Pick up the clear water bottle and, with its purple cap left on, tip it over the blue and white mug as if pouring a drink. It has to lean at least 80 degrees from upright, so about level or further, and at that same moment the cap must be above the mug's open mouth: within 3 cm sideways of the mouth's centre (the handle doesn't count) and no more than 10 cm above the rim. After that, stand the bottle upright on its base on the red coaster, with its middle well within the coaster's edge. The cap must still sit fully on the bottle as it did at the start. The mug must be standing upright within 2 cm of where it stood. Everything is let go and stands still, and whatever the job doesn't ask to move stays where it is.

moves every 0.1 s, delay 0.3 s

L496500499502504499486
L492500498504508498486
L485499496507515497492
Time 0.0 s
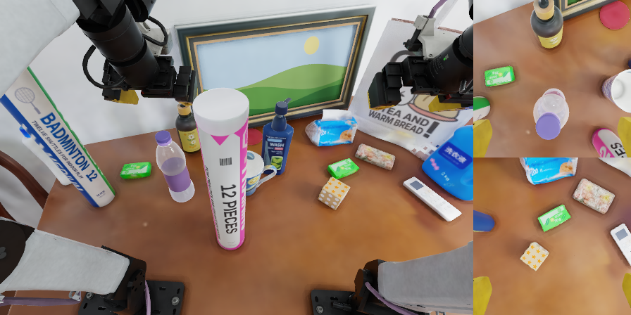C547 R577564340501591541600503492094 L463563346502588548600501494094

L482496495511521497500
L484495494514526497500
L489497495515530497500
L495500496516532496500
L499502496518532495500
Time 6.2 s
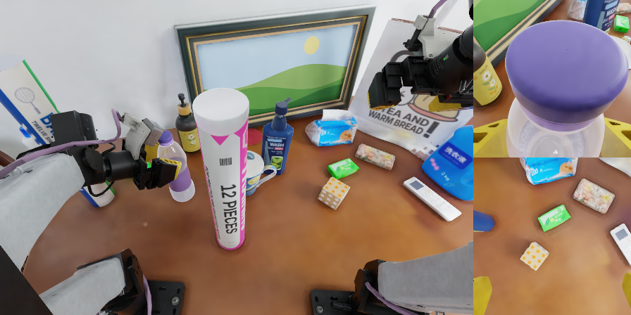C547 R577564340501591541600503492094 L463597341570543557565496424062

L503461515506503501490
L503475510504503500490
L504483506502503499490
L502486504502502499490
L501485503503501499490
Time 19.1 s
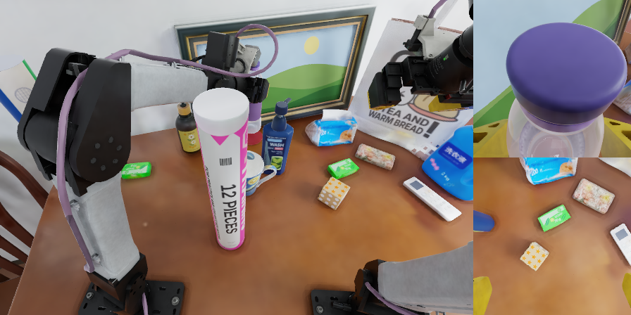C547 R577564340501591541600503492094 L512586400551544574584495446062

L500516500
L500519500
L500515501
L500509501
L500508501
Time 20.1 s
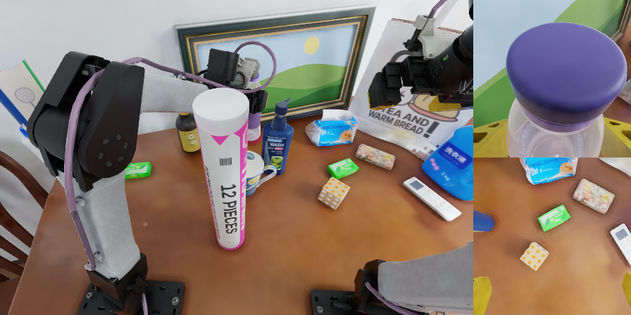C547 R577564340501591541600503492094 L512594400551544574584495446062

L500507500
L500506501
L499507500
L499506500
L499506499
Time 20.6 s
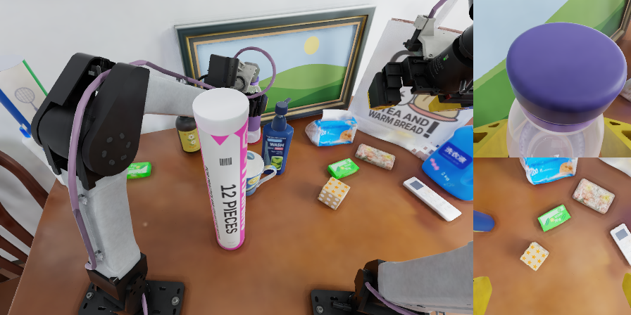C547 R577564340501591541600503492094 L512597400551543574584495446062

L499506499
L499506499
L499506499
L499506499
L499506499
L499505499
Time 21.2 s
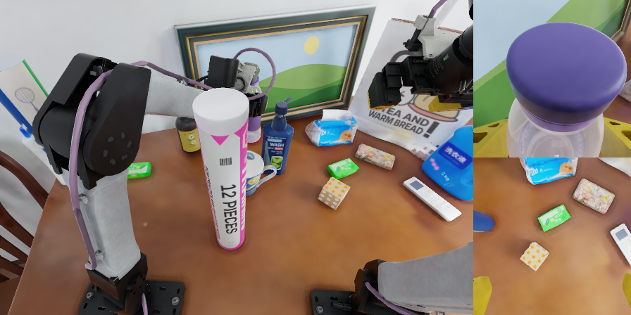C547 R577564340501591541600503492094 L512597400551543575584495446062

L499505499
L499505499
L500505499
L500505499
L499505499
L499505499
L499505499498500501519
L500504499498500501519
L500504499498500501518
hold
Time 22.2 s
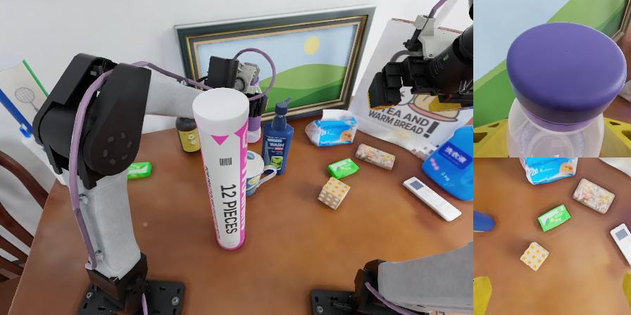C547 R577564340501591541600503492094 L512597400551543575584495446071

L499498499
L499498499
L499497499
L497492494
L494486490
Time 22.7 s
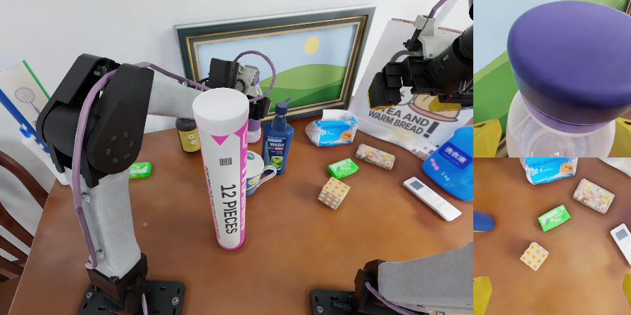C547 R577564340501591541600503492094 L512599400551544574584495446080

L489477483
L486468476
L485462473503500499500
L483463473503500499500
L485473478
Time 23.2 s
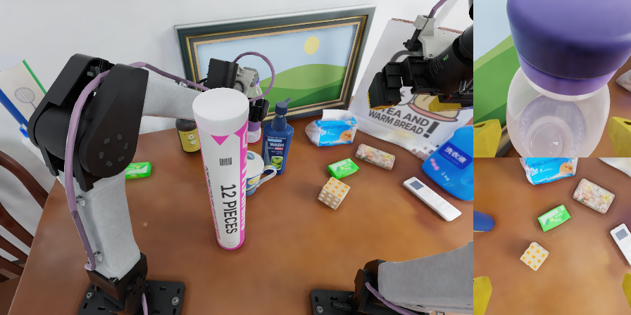C547 R577564340501591541600503492094 L510597396550546573584494446080

L486482482
L489490488
L491494491
L494494494
L495494496
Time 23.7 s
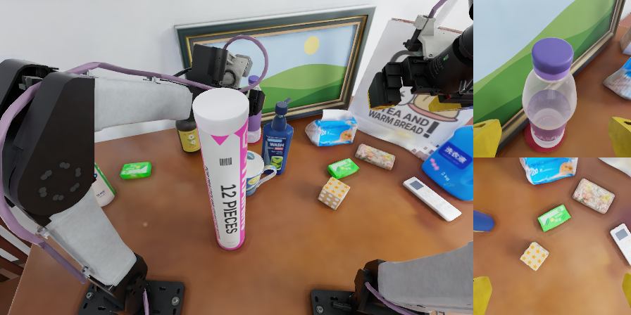C547 R577564340501591541600503492094 L505587388550544574584495446080

L496493497
L496492498
L496492498
L497492498
L499495499
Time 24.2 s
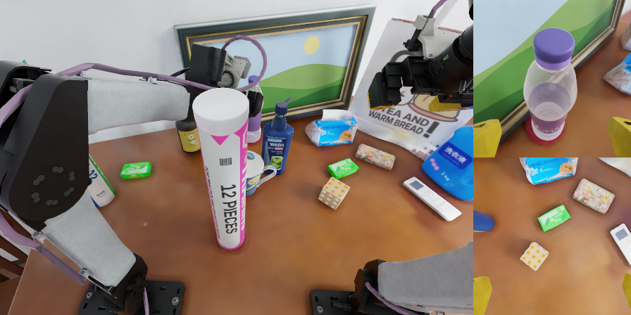C547 R577564340501591541600503492094 L505587387550546574584494447080

hold
hold
hold
hold
hold
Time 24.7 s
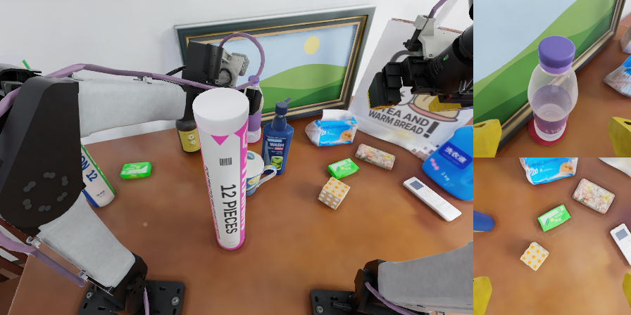C547 R577564340501591541600503492094 L504585387550544575584495446080

hold
hold
hold
hold
hold
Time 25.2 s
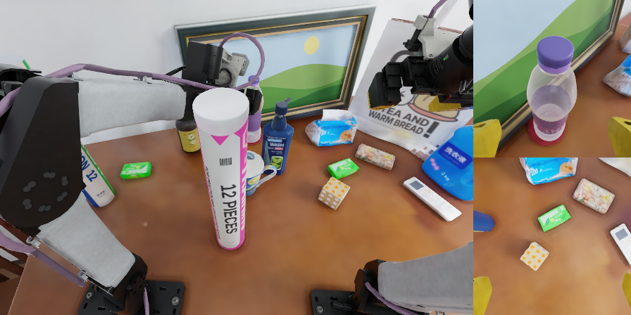C547 R577564340501591541600503492094 L504585387550544574584495446080

hold
hold
hold
hold
hold
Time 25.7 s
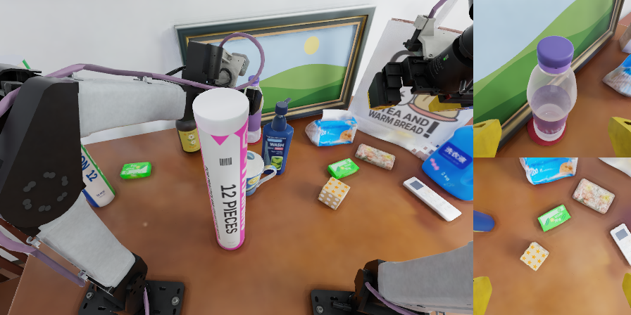C547 R577564340501591541600503492094 L504585387550544574584495446080

done
